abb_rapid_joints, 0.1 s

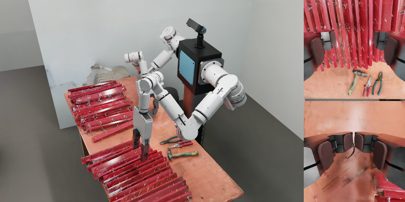R joints 141 -92 51 98 -123 112 -34, 314 -37 67, -3 43 -90, 99 16 5, 15. L joints -148 -73 129 -101 -52 128 -60, 551 390 164, 10 3 -99, 8 -100 -2, 101. Camera 871 1474 1298, -28 -78 -56, -94 34 0
T_ROB_R: MoveAbsJ [141.2,-91.5,51.4,97.6,-123.0,112.0,-33.9], vmax, fine, tool0;
T_ROB_R: g_MoveTo 15.3;
T_ROB_L: MoveAbsJ [-147.9,-73.4,128.6,-101.3,-52.0,128.5,-60.3], vmax, fine, tool0;
T_ROB_L: g_MoveTo 100.9;

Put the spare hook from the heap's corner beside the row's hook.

T_ROB_R: MoveAbsJ [140.8,-90.6,51.8,98.5,-122.3,112.9,-33.8], vmax, fine, tool0;
T_ROB_R: g_MoveTo 14.8;
T_ROB_L: MoveAbsJ [-147.9,-73.9,128.7,-101.1,-51.9,128.3,-60.6], vmax, fine, tool0;
T_ROB_L: g_MoveTo 100.8;
